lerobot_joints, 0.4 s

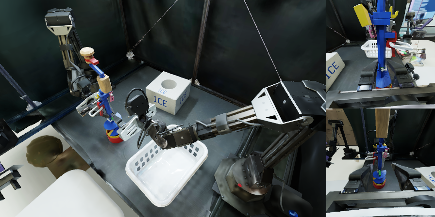R joints 29 0 39 48 -46 -37, -141 4 240, 3 100 -6, 100 -3 4, 57. L joints -43 3 57 -52 -66 23, -144 87 162, 3 -100 -6, -100 -3 1, 18. Camera -345 -354 654, 54 42 -73, 62 -79 0
{"right_j1.pos": 29.5, "right_j2.pos": -0.1, "right_j3.pos": 38.5, "right_j4.pos": 47.7, "right_j5.pos": -46.4, "right_j6.pos": -37.4, "right_grip.pos": 93, "left_j1.pos": -43.3, "left_j2.pos": 2.9, "left_j3.pos": 56.8, "left_j4.pos": -51.9, "left_j5.pos": -66.4, "left_j6.pos": 23.1, "left_grip.pos": 30}

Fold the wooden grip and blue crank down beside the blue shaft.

{"right_j1.pos": 30.7, "right_j2.pos": -2.4, "right_j3.pos": 39.4, "right_j4.pos": 37.9, "right_j5.pos": -61.5, "right_j6.pos": -31.8, "right_grip.pos": 95, "left_j1.pos": -43.3, "left_j2.pos": 2.9, "left_j3.pos": 56.8, "left_j4.pos": -51.9, "left_j5.pos": -66.4, "left_j6.pos": 23.1, "left_grip.pos": 0}
